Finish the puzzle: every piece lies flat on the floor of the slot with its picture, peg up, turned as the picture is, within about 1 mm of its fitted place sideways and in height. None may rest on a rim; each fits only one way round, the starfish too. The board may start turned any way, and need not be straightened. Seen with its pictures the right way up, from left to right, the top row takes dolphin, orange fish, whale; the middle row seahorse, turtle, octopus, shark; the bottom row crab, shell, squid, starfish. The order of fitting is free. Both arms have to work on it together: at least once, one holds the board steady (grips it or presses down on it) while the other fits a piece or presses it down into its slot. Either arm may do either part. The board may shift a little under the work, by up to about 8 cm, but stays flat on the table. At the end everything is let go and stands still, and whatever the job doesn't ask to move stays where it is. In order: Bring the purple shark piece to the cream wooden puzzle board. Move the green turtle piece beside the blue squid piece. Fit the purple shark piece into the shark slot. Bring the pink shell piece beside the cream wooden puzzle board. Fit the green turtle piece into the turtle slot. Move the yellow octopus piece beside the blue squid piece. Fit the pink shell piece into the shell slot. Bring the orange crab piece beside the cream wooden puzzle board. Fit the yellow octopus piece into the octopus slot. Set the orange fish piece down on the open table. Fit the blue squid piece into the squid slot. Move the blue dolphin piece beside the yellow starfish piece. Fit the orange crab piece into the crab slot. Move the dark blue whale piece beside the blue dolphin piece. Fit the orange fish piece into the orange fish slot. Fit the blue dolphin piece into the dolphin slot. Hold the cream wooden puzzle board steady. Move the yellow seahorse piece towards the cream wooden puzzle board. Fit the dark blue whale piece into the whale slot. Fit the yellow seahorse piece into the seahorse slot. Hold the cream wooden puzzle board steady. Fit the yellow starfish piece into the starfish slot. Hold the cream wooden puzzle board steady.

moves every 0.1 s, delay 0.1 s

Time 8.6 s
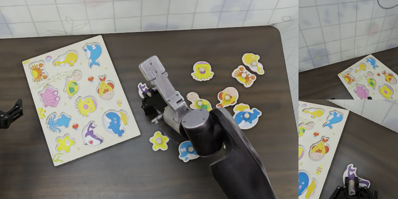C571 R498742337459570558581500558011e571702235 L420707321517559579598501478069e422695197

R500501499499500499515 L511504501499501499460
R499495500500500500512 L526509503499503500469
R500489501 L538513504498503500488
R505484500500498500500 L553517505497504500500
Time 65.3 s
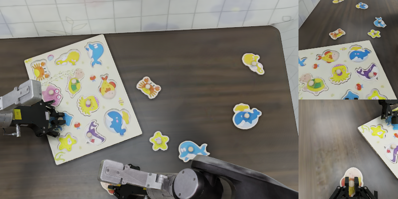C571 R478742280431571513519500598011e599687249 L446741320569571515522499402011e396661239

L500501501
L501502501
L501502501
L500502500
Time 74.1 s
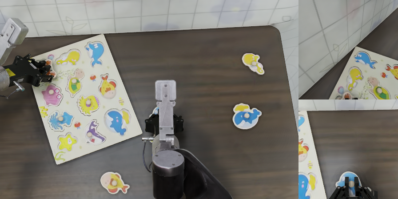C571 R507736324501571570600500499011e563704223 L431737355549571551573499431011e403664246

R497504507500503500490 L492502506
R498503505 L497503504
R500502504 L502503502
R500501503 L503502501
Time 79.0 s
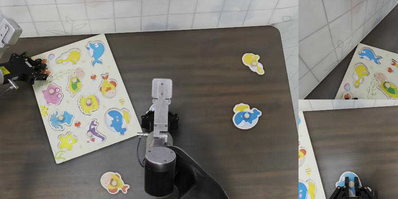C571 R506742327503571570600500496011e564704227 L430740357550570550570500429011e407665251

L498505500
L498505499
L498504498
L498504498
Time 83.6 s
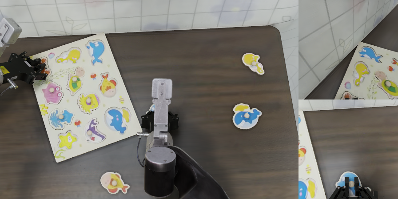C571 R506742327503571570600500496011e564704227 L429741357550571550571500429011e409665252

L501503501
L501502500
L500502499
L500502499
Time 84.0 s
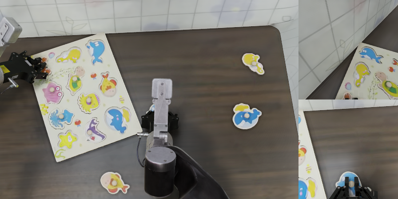C571 R506742327503571570600500496011e564704227 L429741358550570550571500429011e409665252

L500502499
L500502499
L500502499
L500502499
L500502499
L500502498
L500502498
L500502498
L500502499
L500502499
R500501499500500500515 L500502499499500500515
R500501499500500500515 L500502499499500500515
R500501500500500500512 L500501499500500500511
L500498502
L499498502
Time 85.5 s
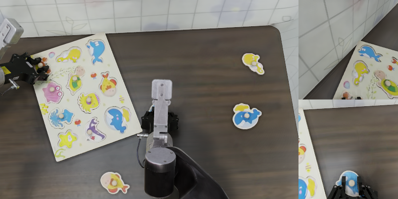C571 R506743326503571570600500496024e564704227 L430742357550571549570500429024e410665253

L499498501
L499498501
R501493501 L500493501
R500488500 L500489501
R504484500 L503484497500503500500
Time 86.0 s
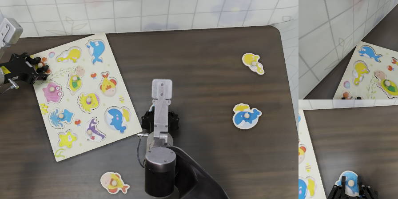C571 R506741326503571570600499496025e564704227 L429741357550571549571500429024e408665252

R509483499500499501500 L505482492501505500500
R523487498500497500500 L512485480501510500500
R534492496501495500500 L518492469500514500500
R546497495501494500500 L524497458500520500500
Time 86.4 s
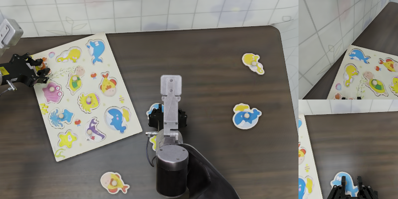C571 R512735326500571570600501500025e569704225 L433735351555571544563500422025e403663248

R553500493500493499500e549494479 L528499450500523500500
R557500493500493498500e552489478 L528501448500523500500
R557501492500493499500 L528500448500524500500
R558501493500493499500 L528500448500524500500
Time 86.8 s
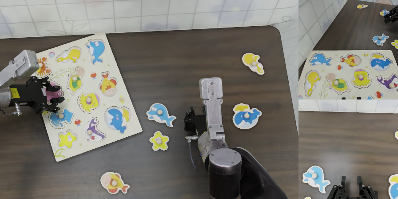C571 R535735324490571570599501513025e593699218 L447735329567571521530500405025e398662241

R559501493500493498500 L529499448500524500500
R551501493500494498500 L529500448500524500500
R545501494500495498500 L529499448500524500500
R531502495500496499500 L529500448500524500500
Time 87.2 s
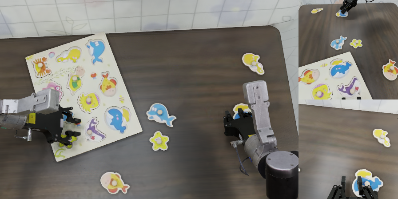C571 R553735322485571569598501521025e611689214 L458735310571571500500500400025e395661238

R523502496500497499500e514486491 L529500448500524500500
R512502497e506493493 L525500454500521500500
R508502498 L522500461500518499500
R502501499 L517501472500513499500
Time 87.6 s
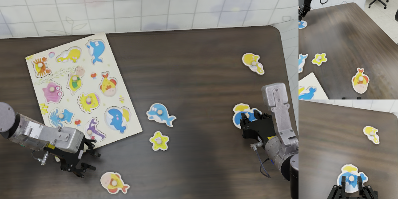C571 R561736321483571568597500524025e618683211 L469735291567571478468500405025e395661238

L513502480500509500500e501493507
L508501488500506500500e499490508
L503499495501504500500
L502499499
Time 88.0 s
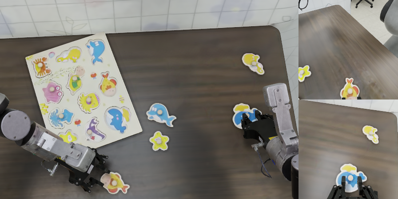C571 R561736321483571568597500524025e618683210 L473736283564571470457499410025e396659240

L501499499
L501498500
L501498500
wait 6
R500501502 L504502499
R499503504 L508504497
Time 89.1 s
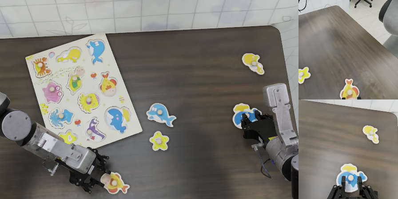C571 R561736321483571568597500525025e618683211 L474736283564571470457500410025e396659240

R499506507 L513507494
R498508508 L515509492
R498509507 L513509493e504498507
R499509506 L510510494e503496508
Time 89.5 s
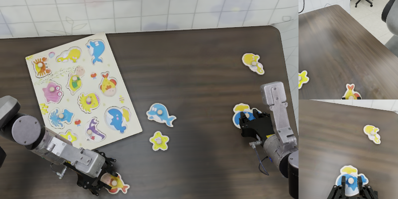C571 R561739323483571568597500525025e617684212 L478739281564571470457500410025e397660241

R500507504 L505507498
R500505502 L503506499
R499503501 L502504500
R500502501 L501503499
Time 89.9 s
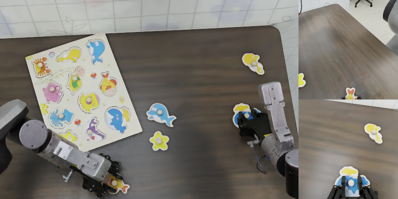C571 R560742324483571568597500525025e616685213 L480742280564571470457500410025e398660243

R500500502500500500482 L500501500499499500481
R500500502500500500482 L500501500499499500481e500496504
R500500501500500500489 L501501500500500500490e500496504
R500500500500500500495 L499501500500500500495
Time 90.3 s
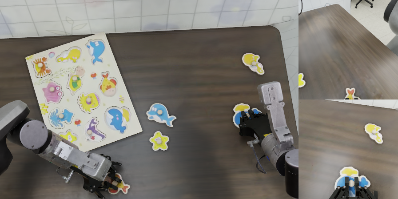C571 R560742324482571568597500525011e616685213 L481742280564571470457500410011e398659243

L500501500500500500495
L500501500500500500495
hold
hold
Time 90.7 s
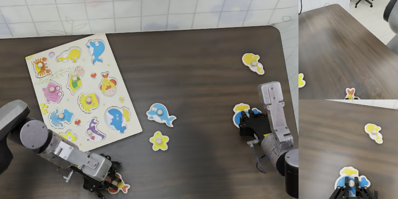C571 R560742324482571568597500525011e616685213 L481742280564571470457500410011e398659243

hold
hold
R500495500 L499495500
R500490500 L499490500
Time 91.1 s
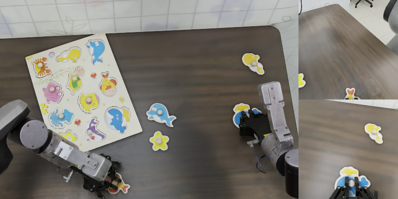C571 R560742324482571568597501525011e616685213 L480742280564571470457500410011e397658243

R500485501 L500483502500498500490
R500484501 L501480505500496500490
R497487502500502499490 L500484512500490499490
R495491503501503499490 L500489516501485499490
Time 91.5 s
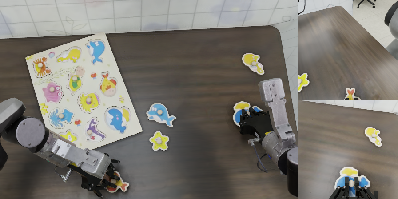C571 R560736324484572568597499523011e615686213 L480736283566571474465499407011e395656241

R489495503501504501490 L499494519501481500490
R488498502500505500490 L499496522500478499490e491495488
R486498502500504501490 L499498523500477499490
R486498502501504501490 L498499522500478500490
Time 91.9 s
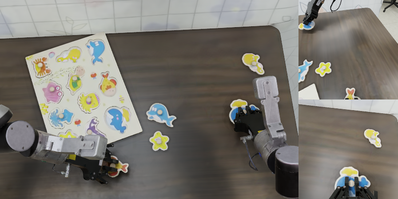C571 R556735325488571569598499518011e610690214 L480735291570571494492500400011e392655237

R488499502500504500490 L499497521500478499490
R487499502500504500490 L499497522500477499490
R488499503500505501490e478513501 L499498522500477500490
R487500502500505501490 L500498522500478500490
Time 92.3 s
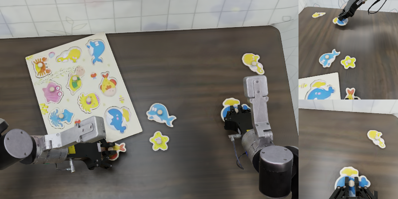C571 R551735325492571570599499512011e603694215 L478735301568571519527500404011e390655232

R488499502500505500490 L500497521500478499490
R487499502500504500490 L500497521500478499490e503514492
R487499503501504501490 L501497521500478499490e505517493
R488499503500505500490 L503497521500477498490
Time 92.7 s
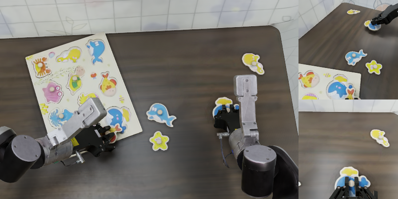C571 R546735326497571570600500504011e594699215 L476735313555572543562501421011e391660230

R488500502500505500490 L503498521500478498490
R487499502501504501490 L503498521500478499490
R488500502500504500490 L503497522500478499490
R488499503500505500490 L505496522500478498490
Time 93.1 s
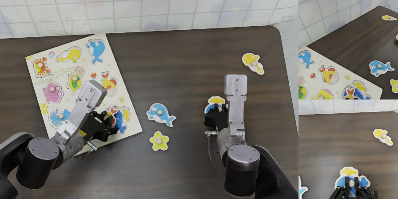C571 R542735326501571570600500498011e587701216 L474736322539572558583501444011e395667230

R488499503500505500490 L503497522500477498490
R488499502500504500490 L503498522500478499490
R488499502500504501490 L503498523501478499490e534531506
R488499502500505501490 L503497524501477498490e539531506
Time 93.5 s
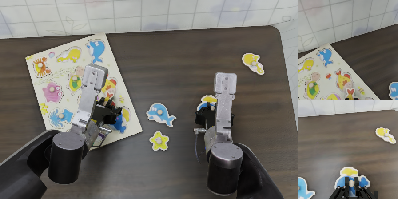C571 R537735327507571570600500491011e578704218 L473735333513571569598502480011e407678234

R488499502500505500490e476503501 L503499522500477497490
R487499502501505500490 L503498523500477498490
R489501502500504501490 L503499520500480498490
R491501502500503500490 L504498519500483498490
